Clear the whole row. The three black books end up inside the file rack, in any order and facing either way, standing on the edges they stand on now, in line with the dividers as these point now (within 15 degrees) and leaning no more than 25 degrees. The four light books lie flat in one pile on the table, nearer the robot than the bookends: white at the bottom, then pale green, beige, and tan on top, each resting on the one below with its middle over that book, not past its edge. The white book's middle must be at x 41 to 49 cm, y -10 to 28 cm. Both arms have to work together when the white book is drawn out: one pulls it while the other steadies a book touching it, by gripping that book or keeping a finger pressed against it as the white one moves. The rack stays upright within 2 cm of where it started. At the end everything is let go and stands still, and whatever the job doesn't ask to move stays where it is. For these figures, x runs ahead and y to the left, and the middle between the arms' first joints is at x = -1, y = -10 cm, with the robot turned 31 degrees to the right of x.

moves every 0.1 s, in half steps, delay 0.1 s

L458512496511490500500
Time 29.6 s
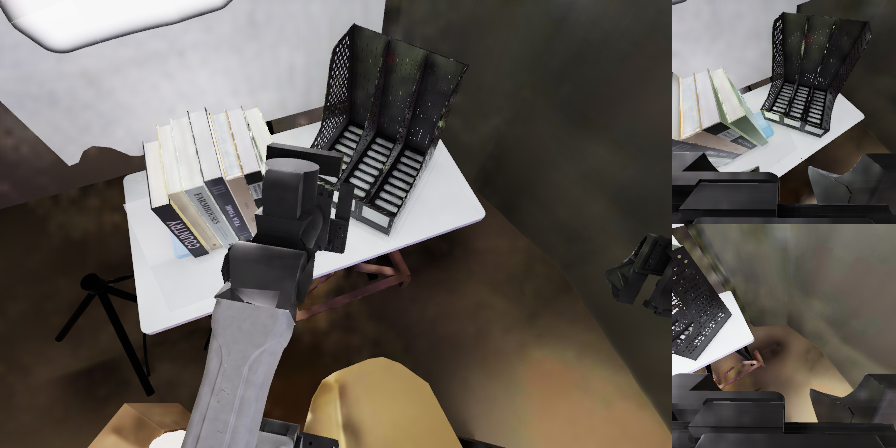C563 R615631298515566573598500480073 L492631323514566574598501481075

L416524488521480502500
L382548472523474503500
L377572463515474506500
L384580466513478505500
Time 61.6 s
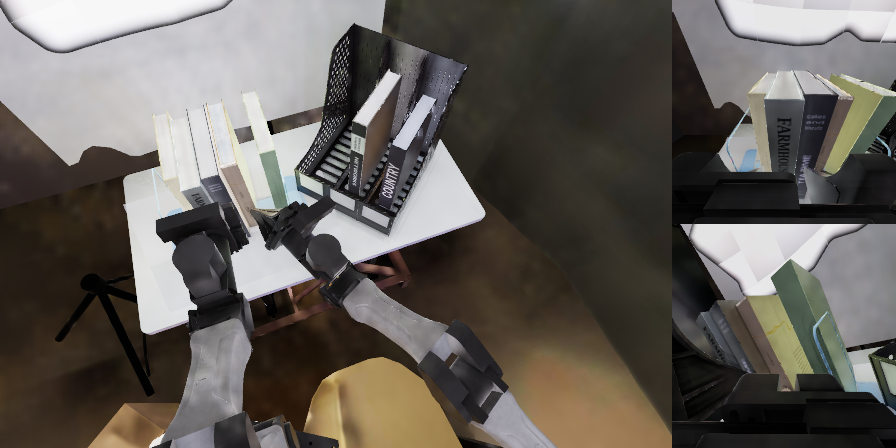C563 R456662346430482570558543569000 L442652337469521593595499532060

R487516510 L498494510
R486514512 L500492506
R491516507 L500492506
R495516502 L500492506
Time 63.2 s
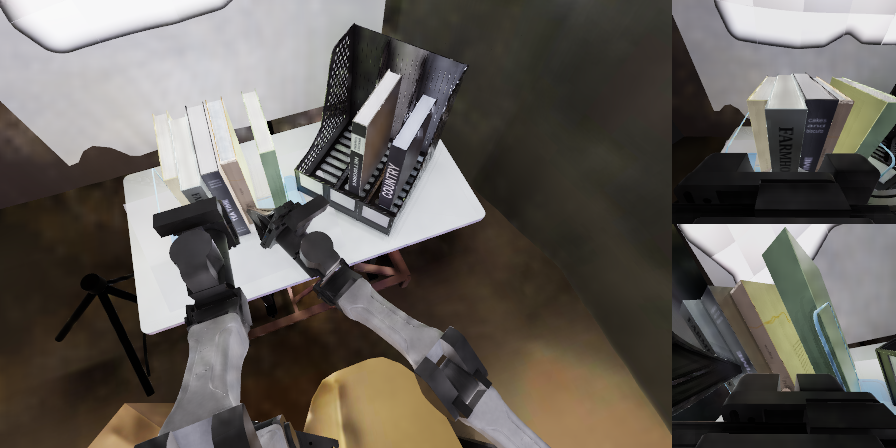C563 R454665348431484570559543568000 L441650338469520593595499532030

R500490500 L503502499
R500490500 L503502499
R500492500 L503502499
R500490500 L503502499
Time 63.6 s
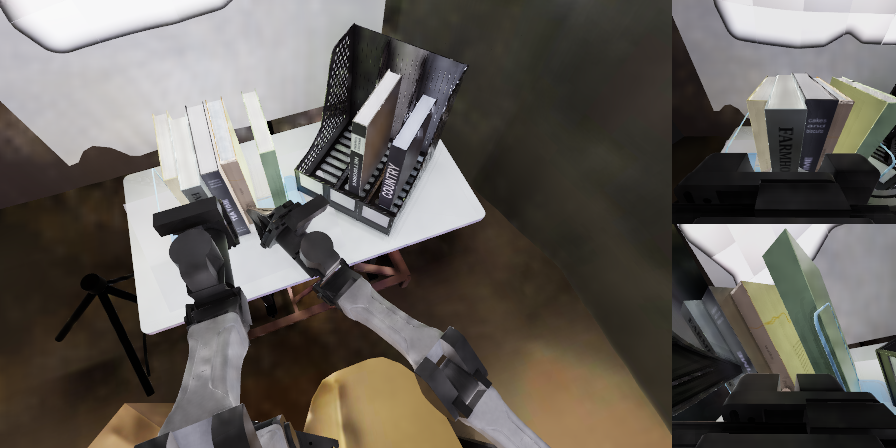C563 R454665348431484570559543568000 L441650339469520593595499532030

R500492500 L503502499
R500492500 L503502499
R500492500 L503502499
R500492500 L503502499
R500492500 L504502500
R500492500 L503502499
R500494500 L503502499
R500494500 L503502499
R491494490 L503502499
R483494480502496501500 L503502499
R478496475
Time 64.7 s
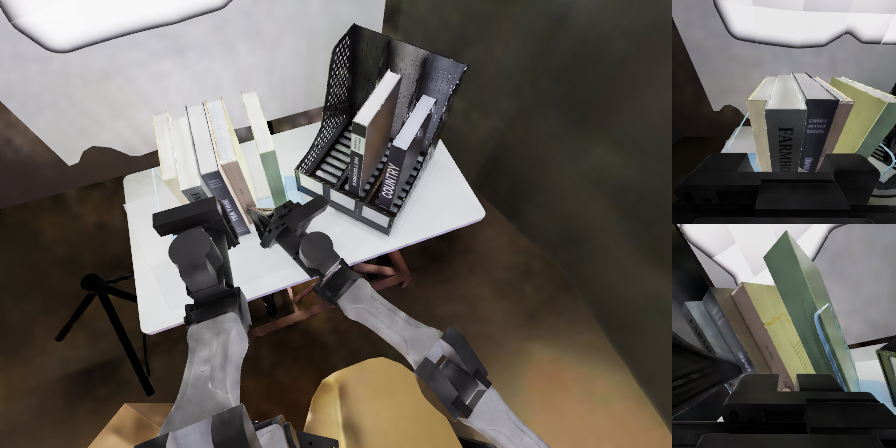C563 R454665347431483570559543568000 L441650339469520593595499532030

R477500473500494500500
R481500479
R481500479498494499500
R481500479500494500500 L506502500
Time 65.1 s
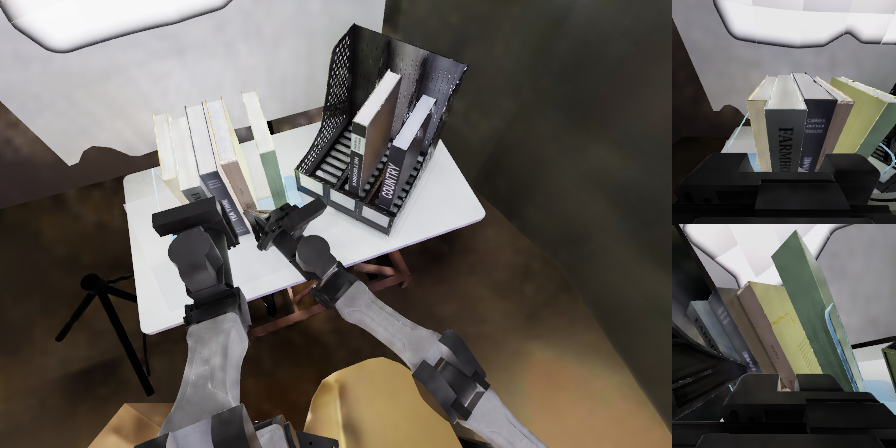C563 R453664346432483571559543568000 L441650338469520593595499532030

R481500479500492500500 L512502503
R481500479500492500500 L519498497
R481500479500492500500 L525494493
R480500476500492500500 L528490479
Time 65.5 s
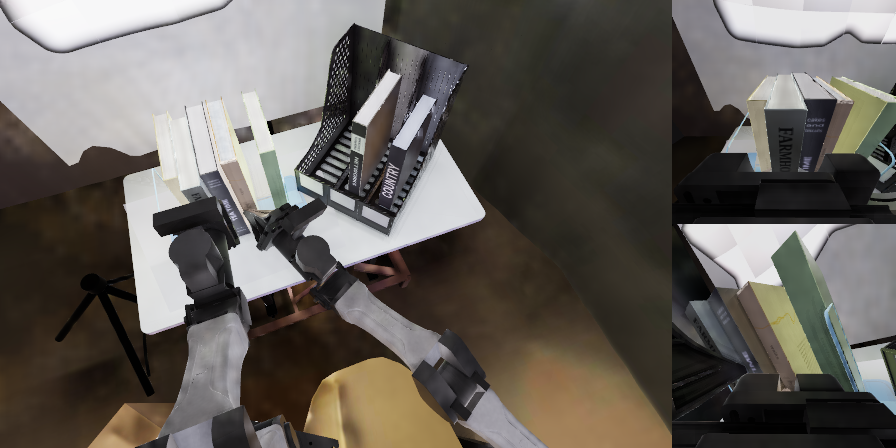C563 R453664347432483571560543567000 L441650338468521592595500533029

R481500479500492500500 L531488468
R481500479500490500500 L535488452
R483500480500492500500 L539488443507502499490
R487504484500492500500 L543490440507504499490
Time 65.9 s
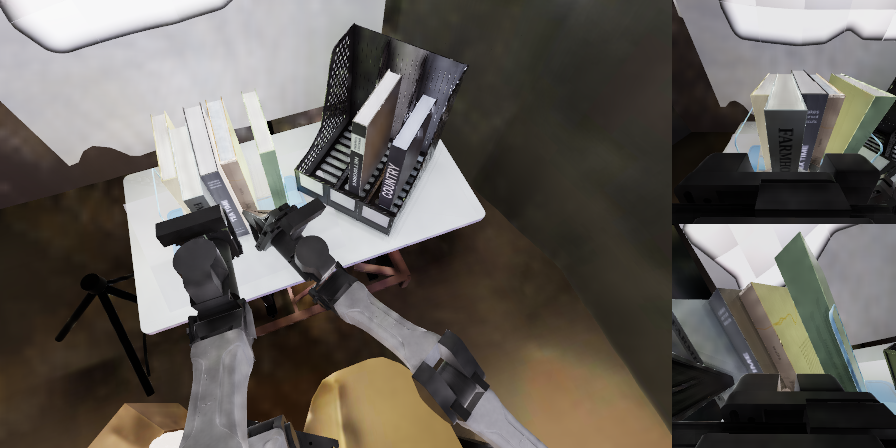C563 R452663346431482571559543568000 L443650330466523591594501535029

R491506490 L545490441507506499490
R504508502498498499500 L544490442507508499490
R513508514 L543490444509510499490
R525510523498504499500 L539490443509510499490
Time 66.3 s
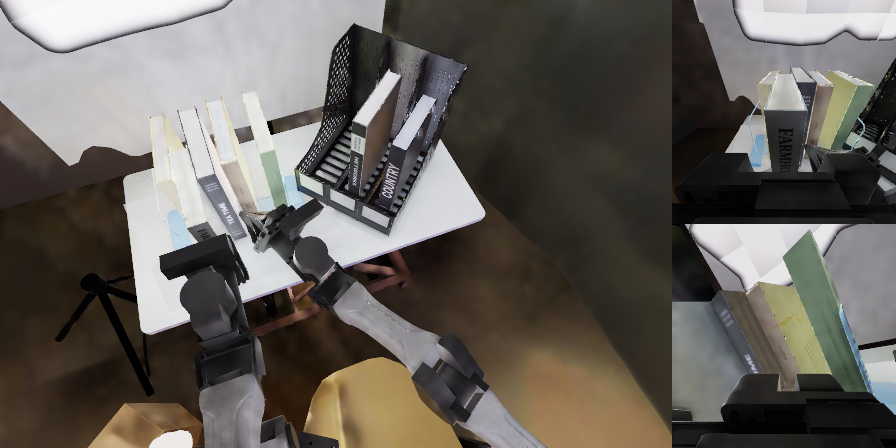C563 R451663344430482569557543570000 L447650318464524590593501537029

R535510530498508499500 L533490442509510499490
R546512526496508498500 L530486445509510499490
R553514524493510495500 L525482452509510499490
R554496527495510496500 L517482464508508501490
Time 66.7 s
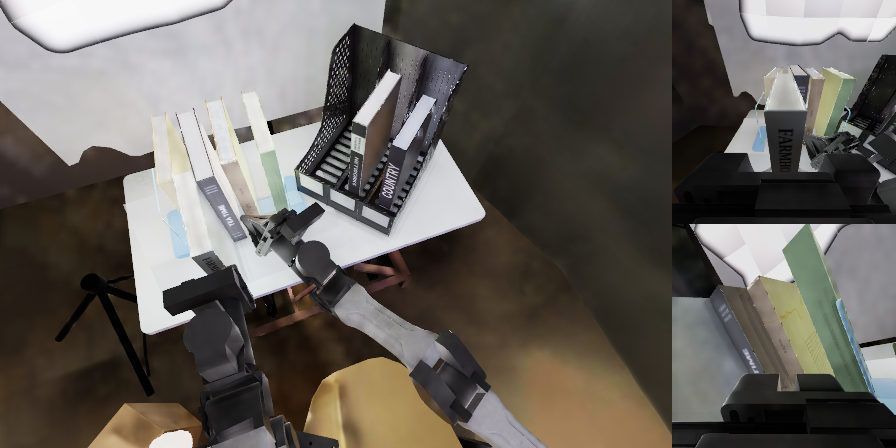C563 R452668343428483568557543571000 L451649306466524591594500535030

R550472530500512500500 L515476476510508502490
R550460532501512503500 L514474482508506501490
R549460534501512503500 L513472486507506503490
R546460535501512503500 L510468491507504503490
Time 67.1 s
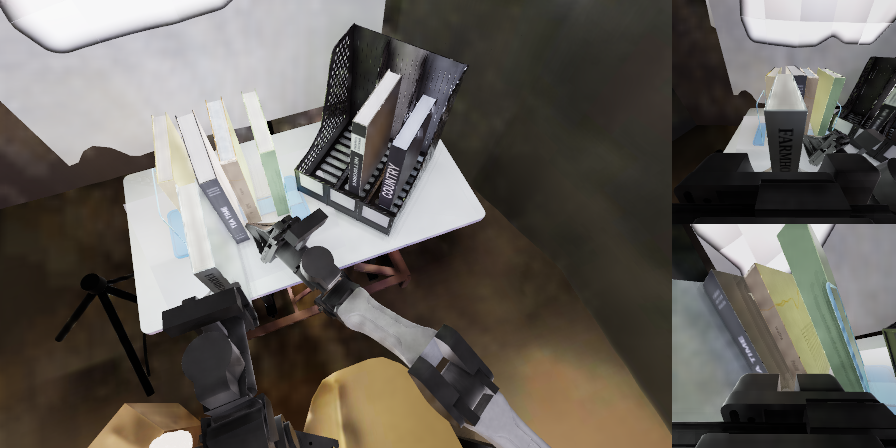C563 R453670341428484567557543571000 L453649301468525591594499533030

R546460535501512503500 L506462496509504504490
R548460535501514503500 L504456495511502505490
R548460535501514503500 L504454495511502505490
R547460537501514503500 L502450494511500505490
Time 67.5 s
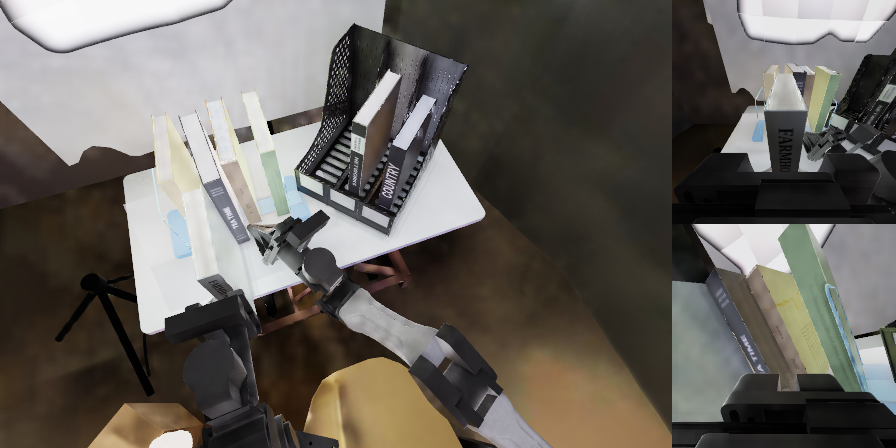C563 R454670340427485567556543571000 L455649299470526592595498531030

R546460539501514503500 L496450498513498505490
R546460541500514504500 L493452501513496505490
R546458541500516504500 L490452504513496505490
R545458543500516504500 L487452505512494507490
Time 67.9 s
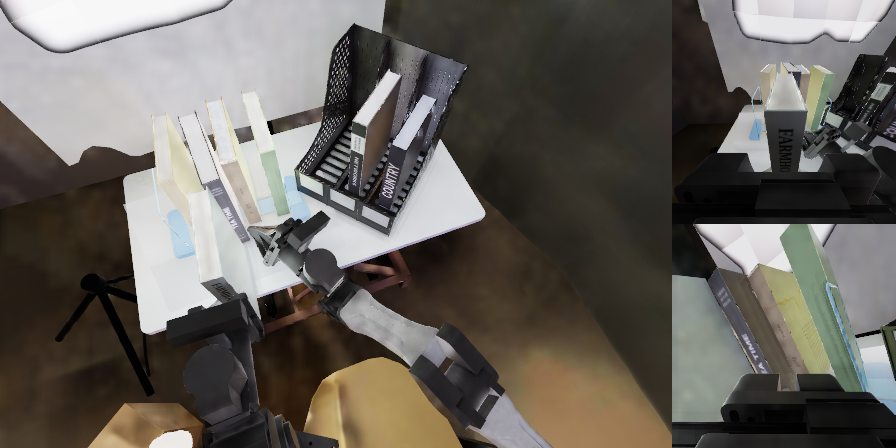C563 R454670339427485566556543571000 L456649298472527592596498529030

R547458544503516503500 L487452505512494507490
R538458538503514503500 L485452505514492508490
R535470536503514503500 L486458503512492507490
R528488531501512503500 L487474501508494506490
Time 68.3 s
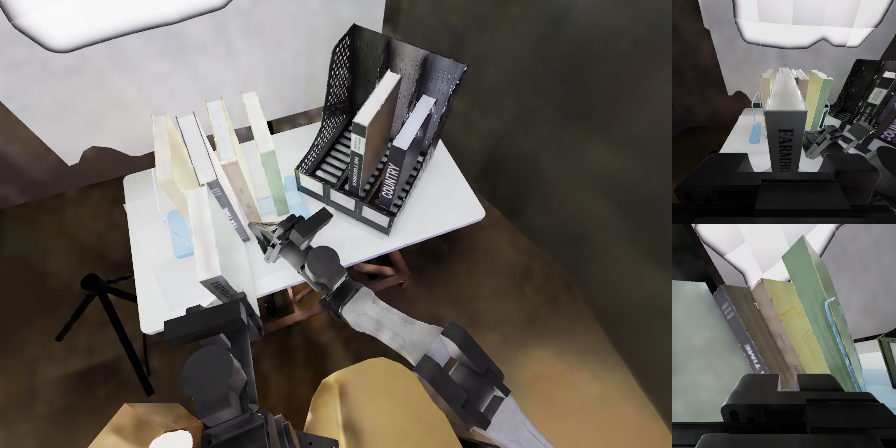C563 R457663341429482568557543570000 L456645299472523593596498529029

R518508519498508499500 L489486500505494504490
R505520504 L494492500
R495518496 L496496498
R494512493
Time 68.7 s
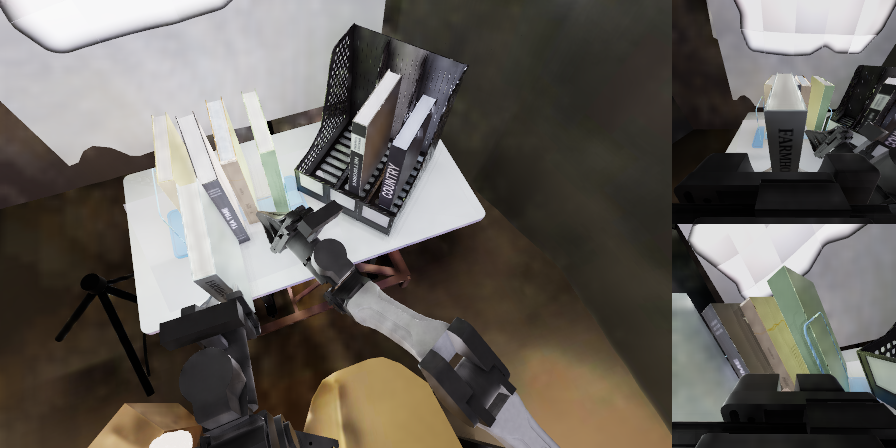C563 R460663345432482571560543568000 L455643299469521593595499532029

R494512493
R495510496
R497510497
R497510497
R497510497
R497510497
R496510498
R496508498
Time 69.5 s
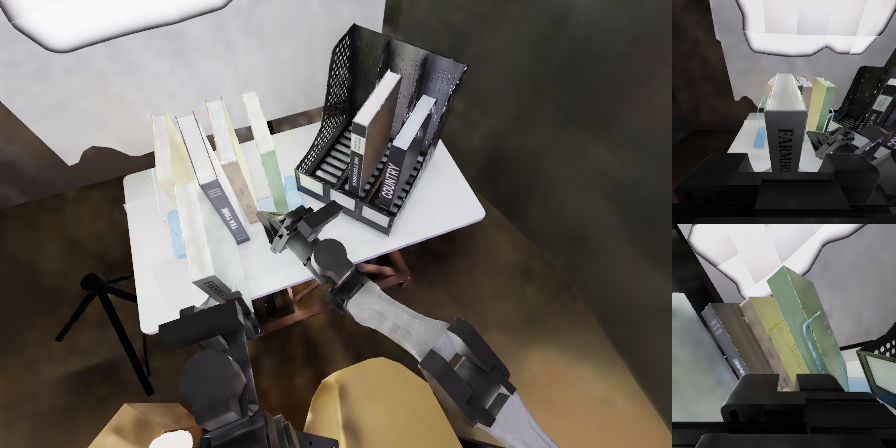C563 R460663345432482571560543568000 L454643298468520593595499532029

R497506497
R497504497
R498506499
R498506499
R498504499
R498504499
R498504499
R498504499
hold
R498504499
hold
R526504474 L472472490501498483490
R551504450 L442444478501494466490
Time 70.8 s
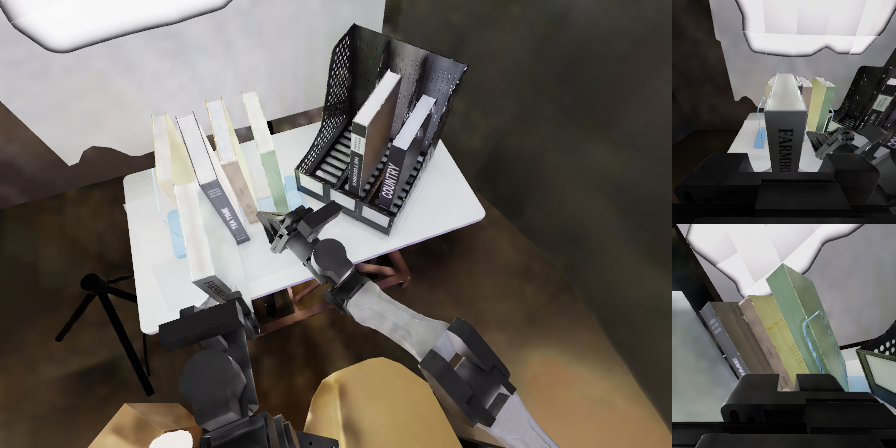C563 R461664344432481571559543568000 L453642298468520593594498533029

R574504432 L439442470507496453490
R580464429 L466472473509506443490
R591414443507500505500 L491508475510516435490
R604392459510500508500 L496522474512516431490
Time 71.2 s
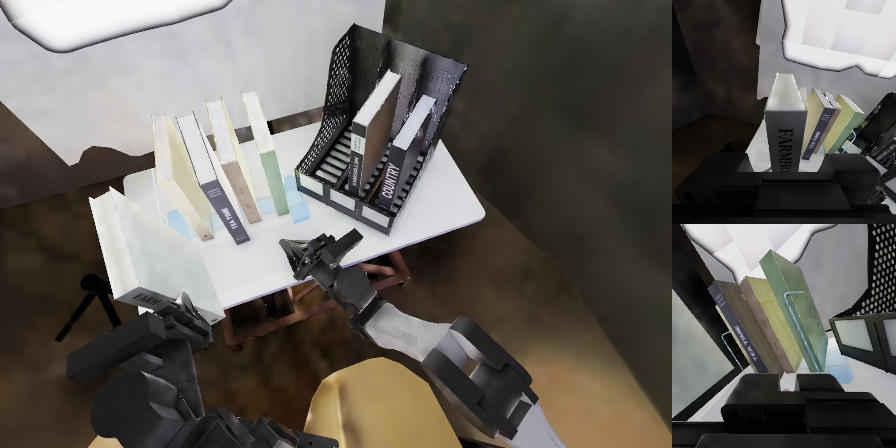C563 R474674331431489572562544566000 L438633290460526588586477546029

R617388474510498508500 L493516475515512435490
R634400491508500508500 L489508474516508437490
R644414493506502500500 L485510479517506438490
R641420485505502498500 L481512483519502441490
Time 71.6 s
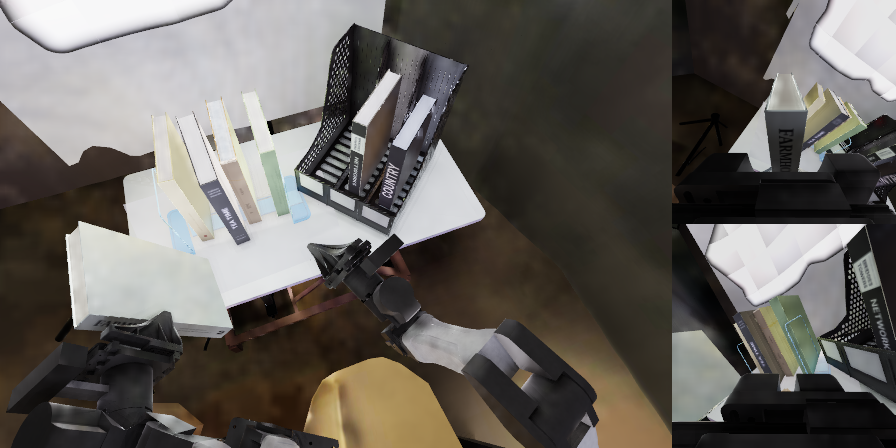C563 R493663327432486572562543566000 L431637284468536588571448548029

R630418464507502488540 L481520494519500441490
R622414452512504481540 L482526501517498438490
R616418440515508469540 L485532511516496435490
R615426438518512462540 L484536517515492433490
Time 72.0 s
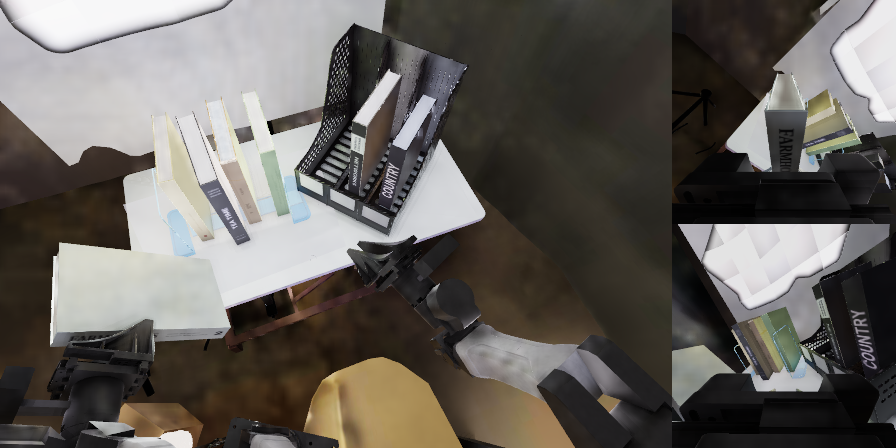C563 R513654320433494574568537564047 L425642283475539589553429546029

R614436435520514457527 L484538523516490431490
R615440438521516455514 L482540527515488428490
R616444440522518453500 L486540529516488426490
R620446442524520454500 L488542529517488425490
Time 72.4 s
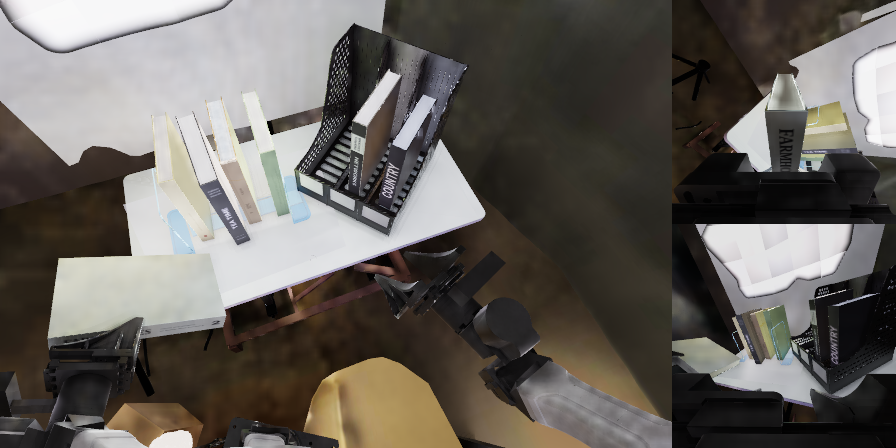C563 R529648308436508577577517562074 L419649286480542589528416546029

R589458468522518468500 L489544530515488424490
R559472490519514482500 L489546532515488424490
R536496502508510490500 L497552527513492438490
R529508499503508493500 L507558520512494455490
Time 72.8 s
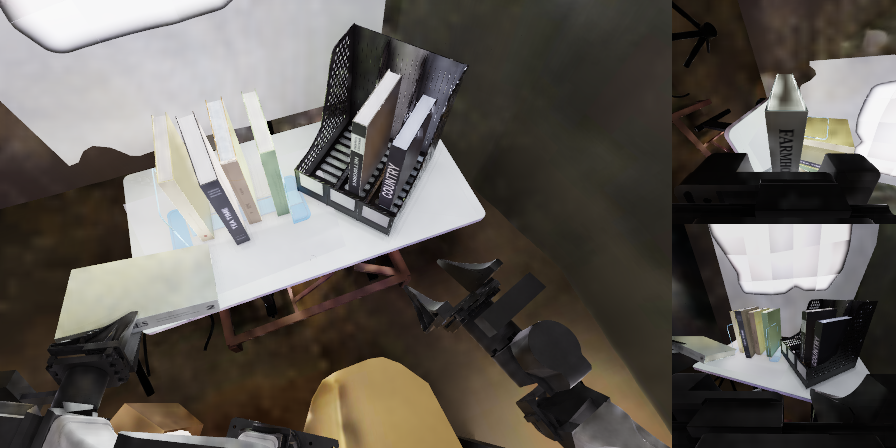C563 R536642304440507580580503560074 L414657290485543589503410544029

R527506498502508496500 L519548512510498467490
R524504499502506496500 L534546506507500468490
R520498500 L545540502505502467490
R512492498 L544532499506502470490
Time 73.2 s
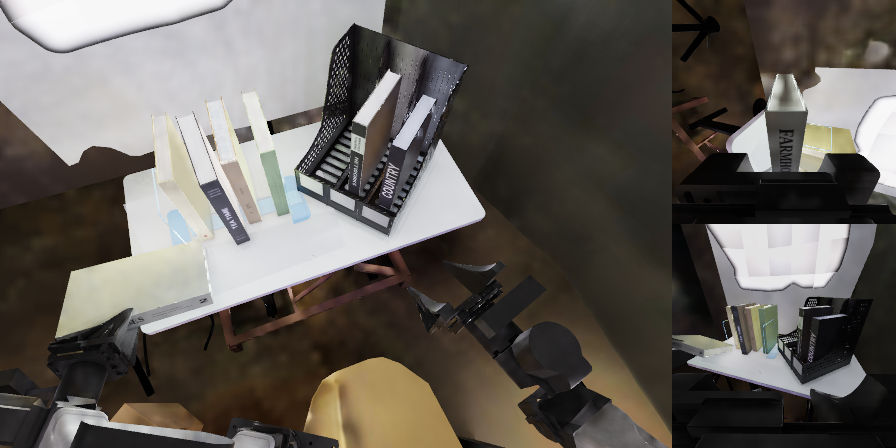C563 R539643304443509581582500558074 L410662292485542589497409542029

R505494498 L542526498505502472490
L542526498506502474490
L542526498505504474490
L544526499505504474490
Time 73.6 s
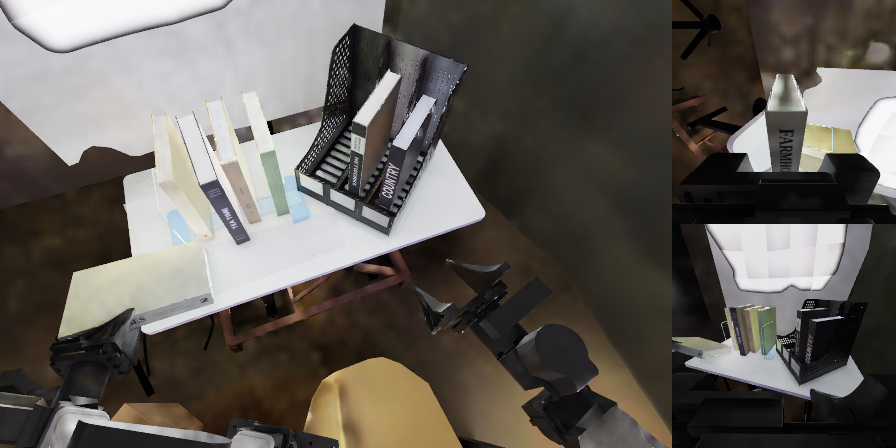C563 R540642304443508582582500557074 L411663292485542590495409541029

L536520498505502478490
L522512499504502486490
L511504500501500492490
hold
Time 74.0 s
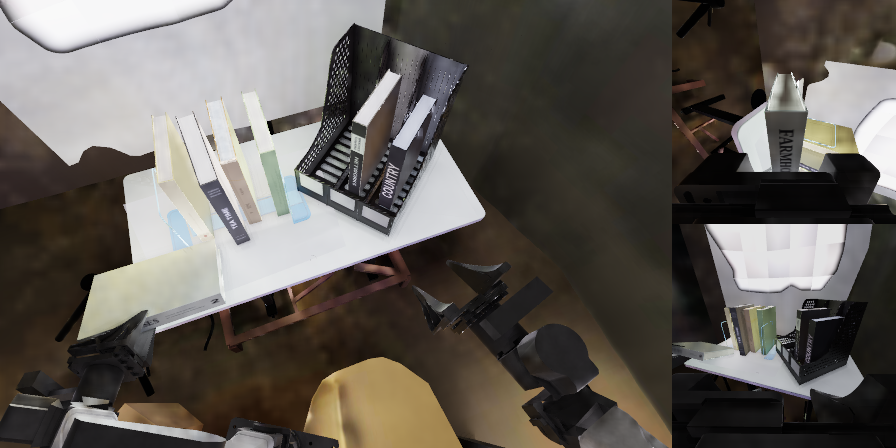C563 R540642304443508582582500557074 L415665292490541591487409540029

hold
hold
L500506500500500500540
L500512500500500500540
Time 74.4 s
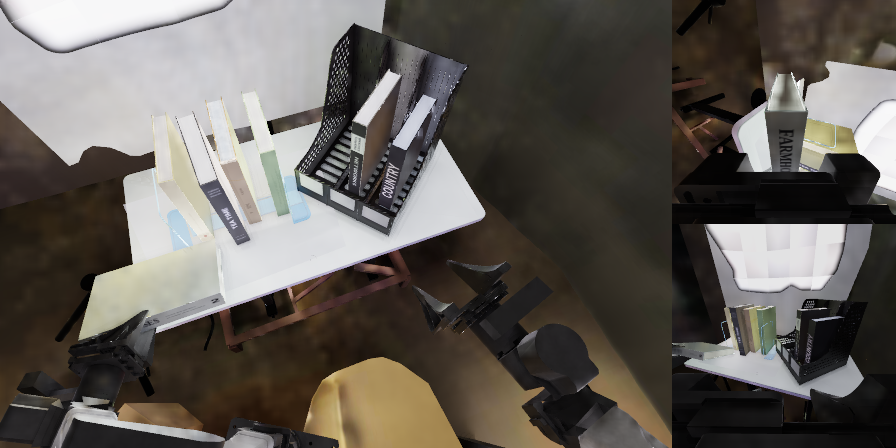C563 R540642304443508582582500557074 L415665292491541591486409540032

L500518500500500500540
L498526499497500501521
L497530497
L494530498
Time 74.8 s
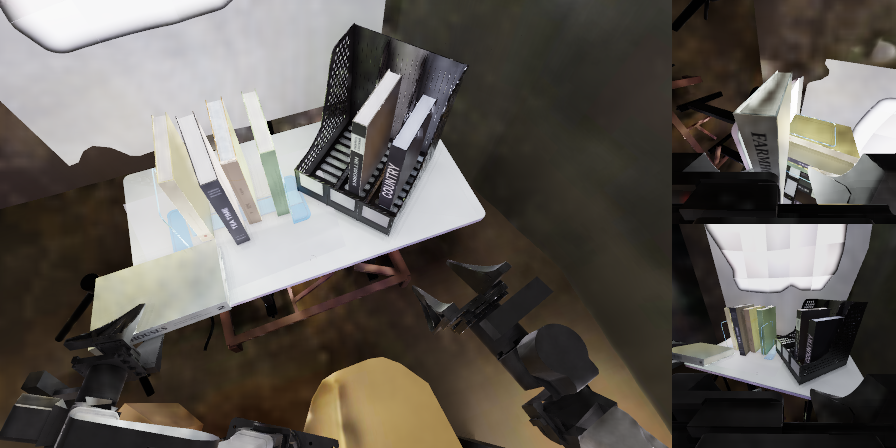C563 R540642304443508582582500557074 L416667292492539592486409538074

L494530498
L494532498495498502500
L494532498495498502500
L494532498494498504500
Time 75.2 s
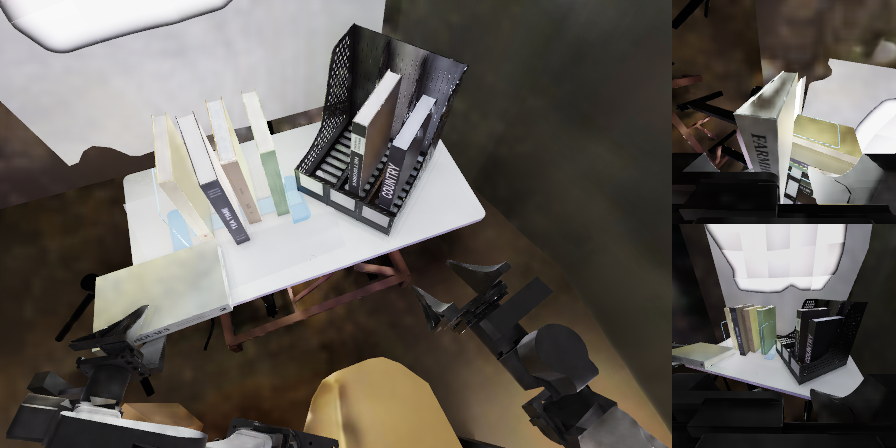C563 R540642304443508582582500557074 L416669292492539592486409538074

L503526471494498504500
L512520446494496504500
L518518427495498507500
L514516419496500516500
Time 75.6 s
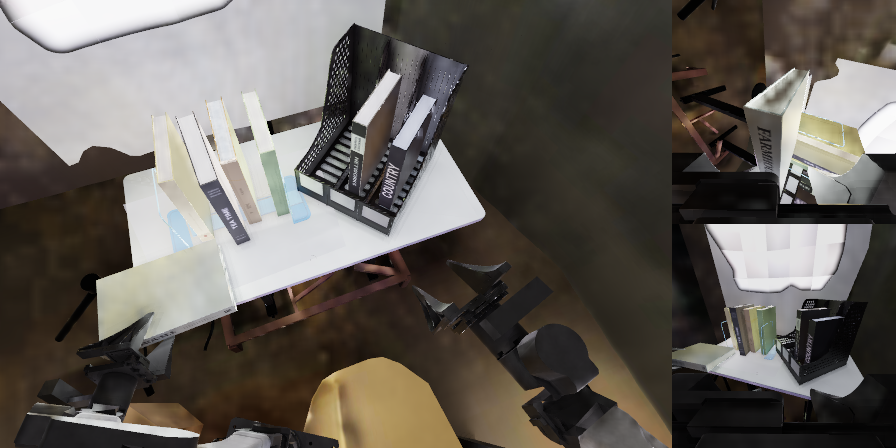C563 R540642304443508582582500557074 L420672286494540591477410538074

L509484432494506539500
L498454443490510559500
L497428471488514580500
L496418490487516592500
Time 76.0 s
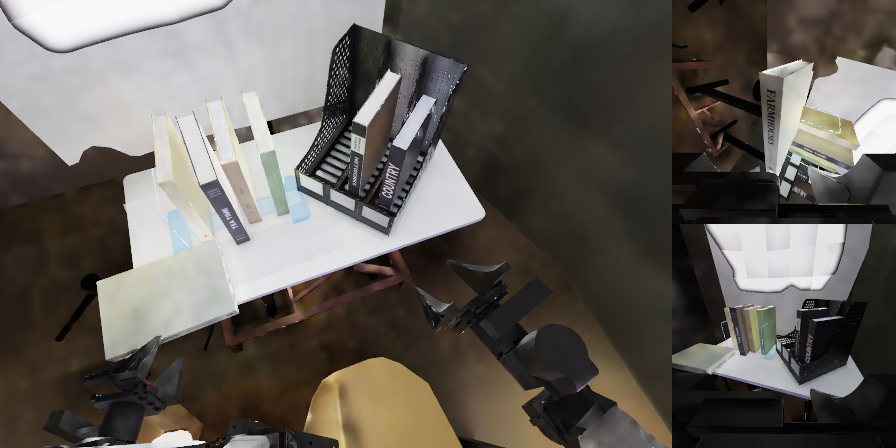C563 R540642304443508582582500557074 L425666278492539592487408538074

L515430511485514587500
L538448523486512574500
L554466531486510564500
L554474531485506557500
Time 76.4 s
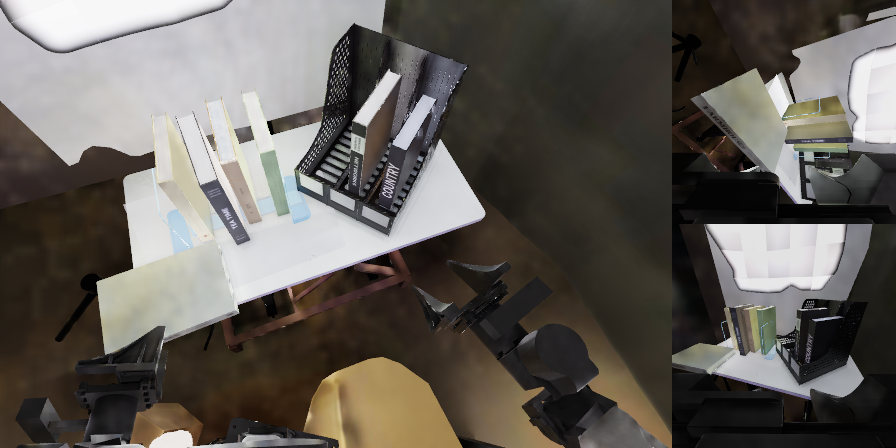C563 R540642304443508582582500557074 L431653282484533593534414537074

L551476534486502555500
L547478537486498555500
L546486550486494553500
L544494560488488554500
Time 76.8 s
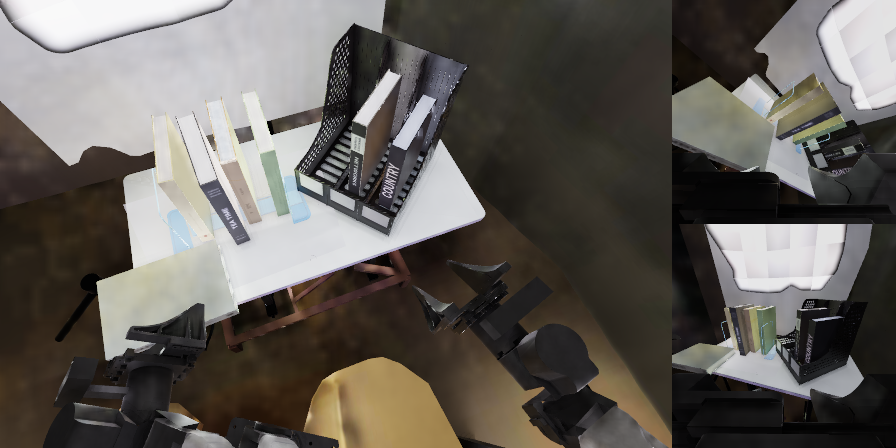C563 R540642304443508582582500557074 L445646291485529595566432531074

L538506575489482547500
L526516583490472544500
L511522587492466544500
L500530587492458544500
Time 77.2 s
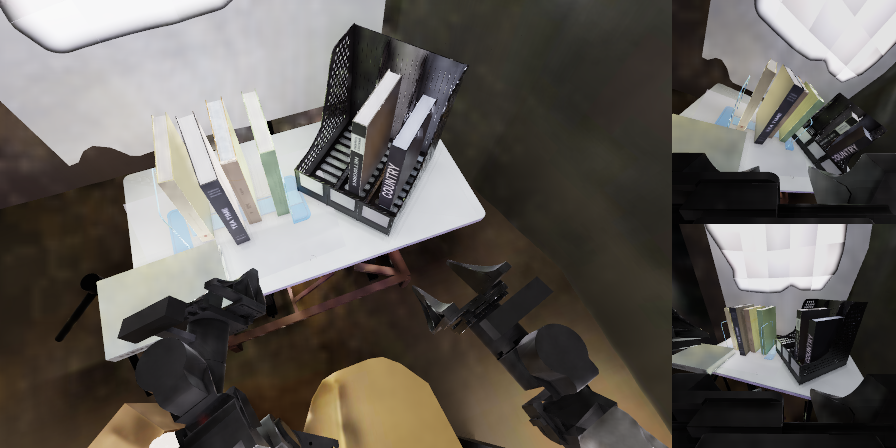C563 R540642304443508582582500557074 L464643308492522597586452518074

L495534589490458545500
L498532588490460550500
L500524589492464555500
L506502594497470559500
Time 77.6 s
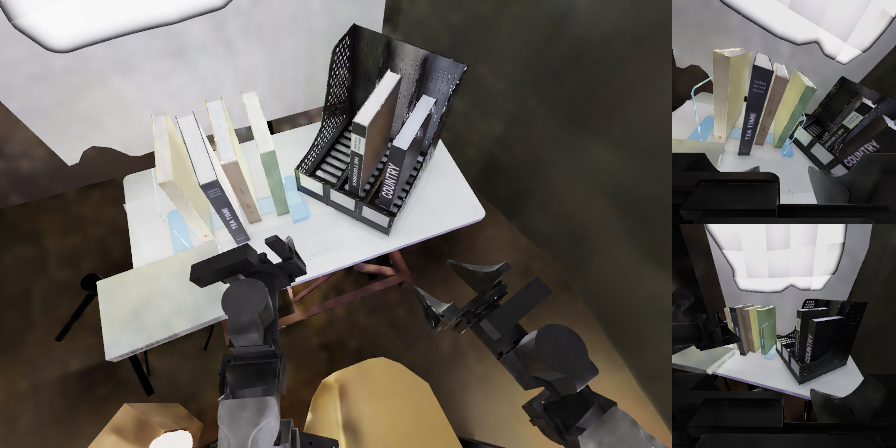C563 R540642304443508582582500557074 L474653324485526595593471523074

L504480599502474557500
L503476601504478552500
L482480579505478539500
L466484560504480528500
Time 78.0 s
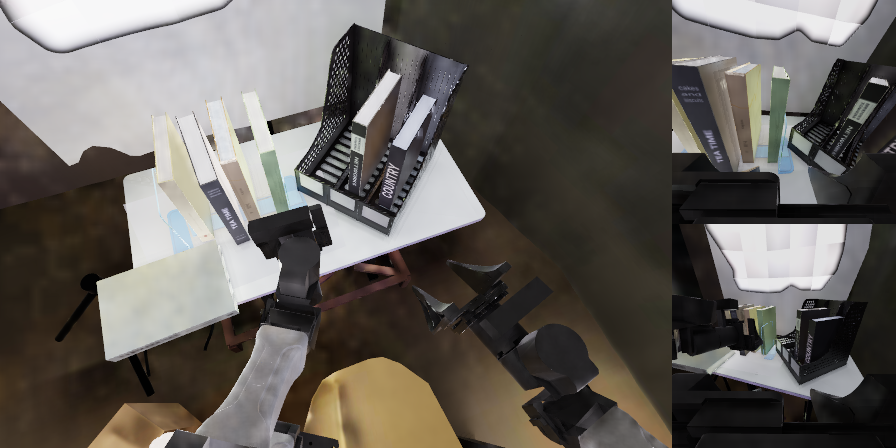C563 R540642304443508582582500557074 L481654341478521595597493524074

L462480534503482519500
L469474522505484513500
L471470516507486509500
L472470514508486508500
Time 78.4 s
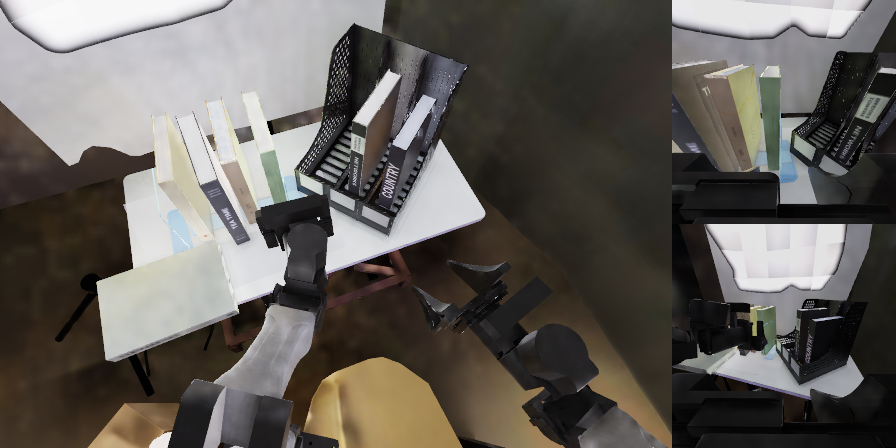C563 R540642304443508582582500557074 L480655343476521595597498525074

L473472513508486508500
L473472513507486505500
L476478510505486504500
L481488505503490503500
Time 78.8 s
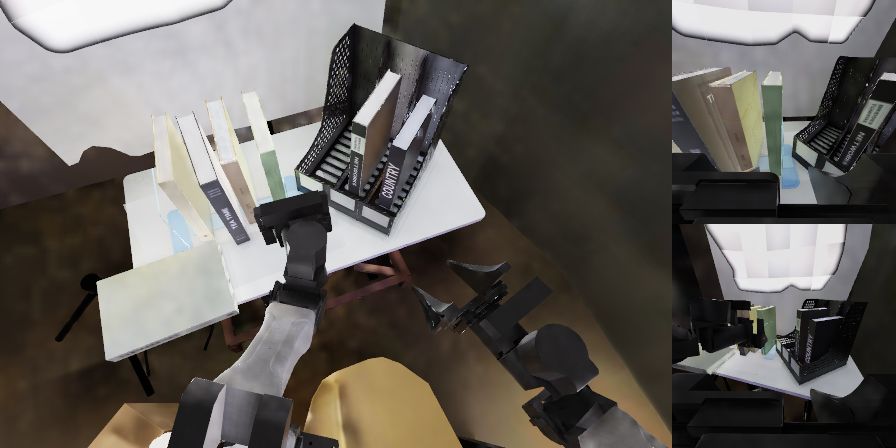C563 R540642304443508582582500557074 L478652345472518595596498528074

L489498500501494503500
L494502500
hold
hold
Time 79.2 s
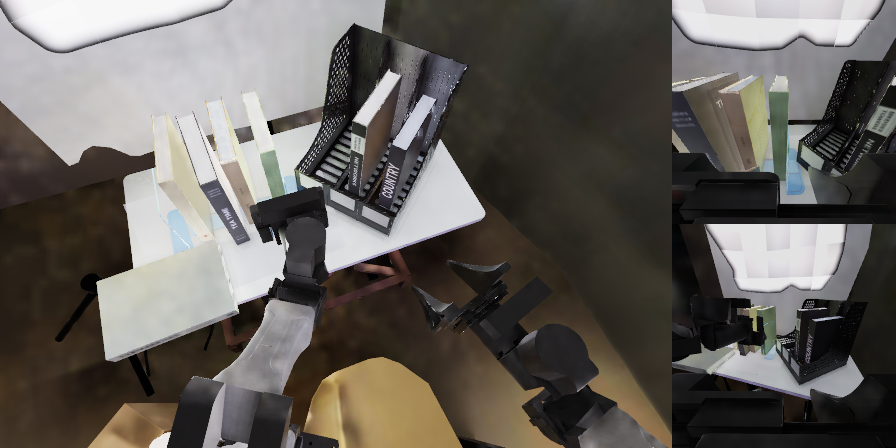C563 R540642304443508582582500557074 L476652345469517594595500531074

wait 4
L495508522
L486512544
L485512557497502501500
L489502558
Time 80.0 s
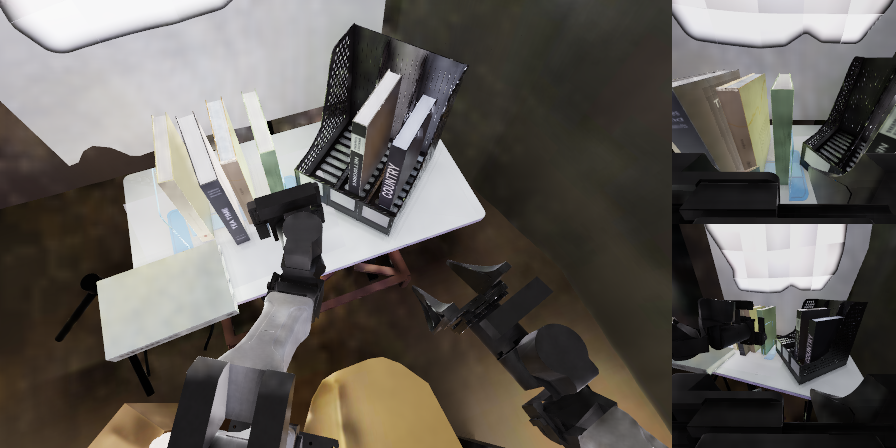C563 R540642304443508582582500557074 L473654350467518592594501534074

L496492557502506501500
L496490550502506501500
L500492537502508501500
L499494528500506500500
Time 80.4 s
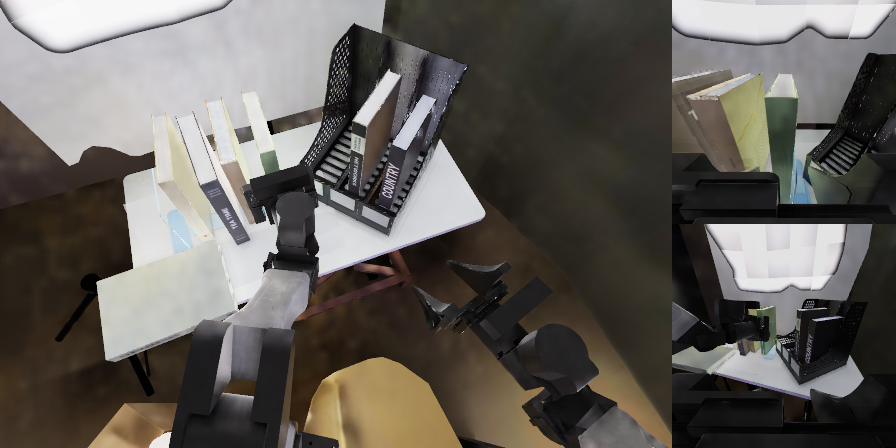C563 R540642304443508582582500557074 L471654358467517593594501534074

L498496525500506500500
L499496523
L503500514
L506500507
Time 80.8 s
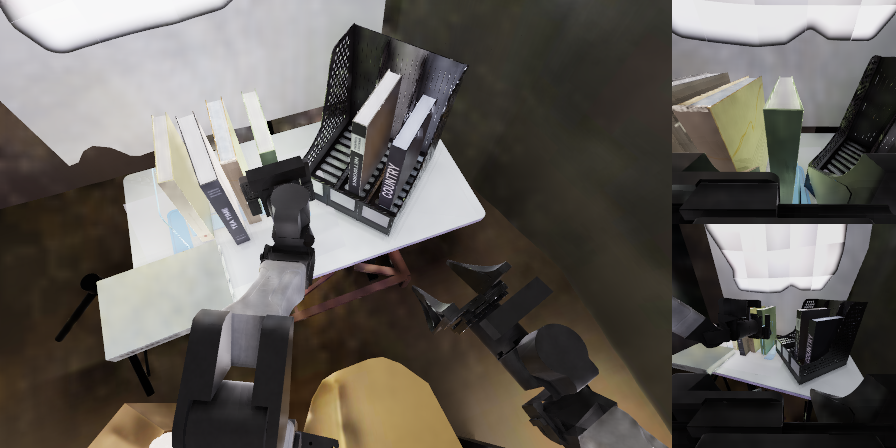C563 R540642304443508582582500557074 L469654360467517593594500533074

L508498506
L508498506
L507498505
L505500504
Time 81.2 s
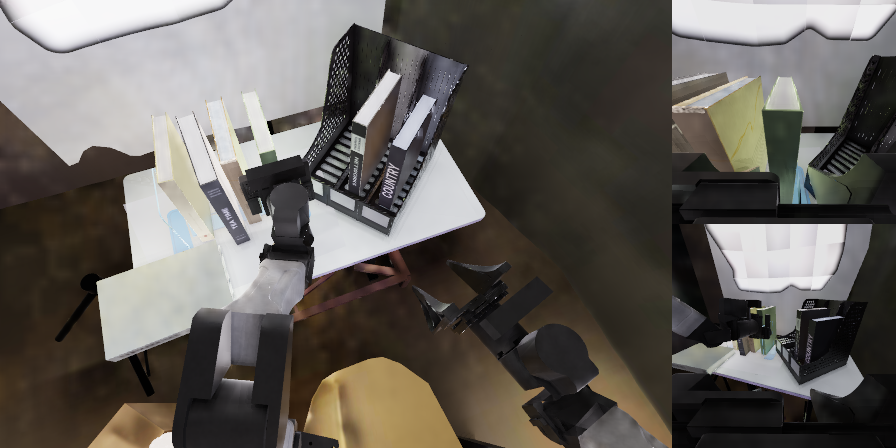C563 R540642304443508582582500557074 L470653361468517593595500532074

L504502502498502499460
L502502501500502500460
L500502500500500500460
L500500500500500500463
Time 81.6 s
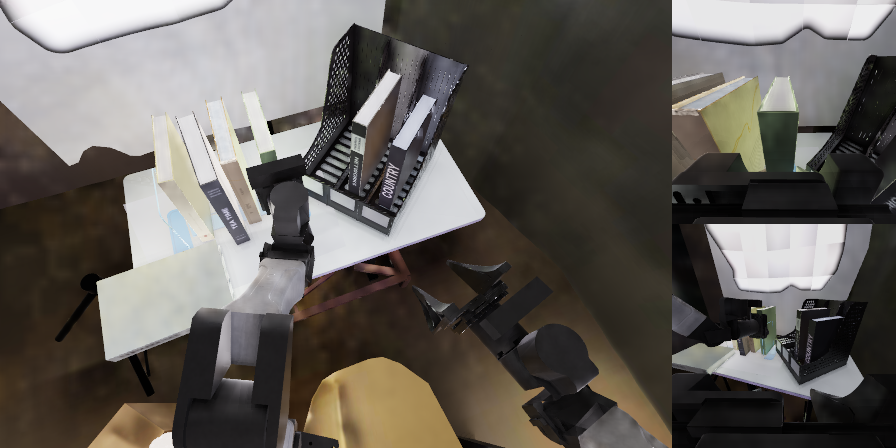C563 R540642304443508582582500557074 L469653361469517593595502531027

L504500500501500498473
L506500500502500496475
L506500500502500496475
L502500501501500498475
L504488502
L508476501
L506476502
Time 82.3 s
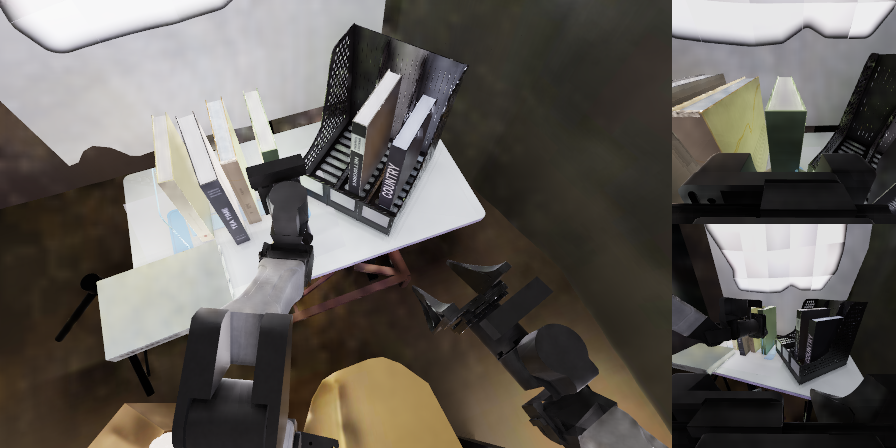C563 R540642304443508582582500557074 L469653361468518593595502532026

L504478500
L505480498
L505480498
L505480498
L505480498
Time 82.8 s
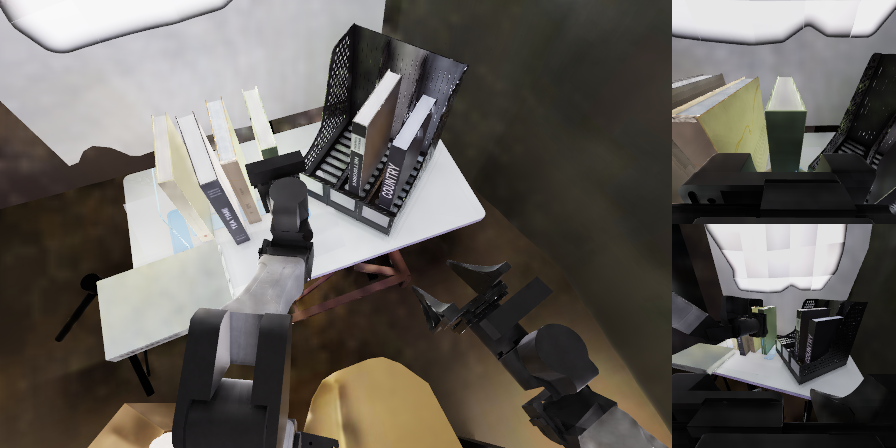C563 R540642304443508582582500557074 L469653362468519593595502532026

L505480498
L505482498
L504482500
L502486501
